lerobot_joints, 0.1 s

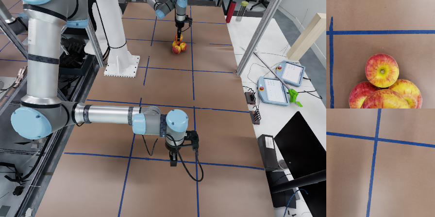R joints 90 -98 99 -90 131 -4, 434 -837 203, -1 -5 -100, 8 -100 5, 88. L joints -42 -115 -105 -88 -118 -58, 463 263 125, 0 1 -100, -2 -100 -1, 70. Camera 399 -1114 996, -2 57 -82, 100 6 1
{"right_j1.pos": 89.9, "right_j2.pos": -97.6, "right_j3.pos": 98.8, "right_j4.pos": -90.5, "right_j5.pos": 131.1, "right_j6.pos": -4.2, "right_grip.pos": 100, "left_j1.pos": -42.0, "left_j2.pos": -114.7, "left_j3.pos": -105.4, "left_j4.pos": -87.7, "left_j5.pos": -118.3, "left_j6.pos": -57.8, "left_grip.pos": 80}

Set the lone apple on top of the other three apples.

{"right_j1.pos": 89.9, "right_j2.pos": -97.6, "right_j3.pos": 98.8, "right_j4.pos": -90.5, "right_j5.pos": 131.1, "right_j6.pos": -4.2, "right_grip.pos": 100, "left_j1.pos": -41.8, "left_j2.pos": -115.2, "left_j3.pos": -102.5, "left_j4.pos": -90.3, "left_j5.pos": -118.2, "left_j6.pos": -58.0, "left_grip.pos": 35}
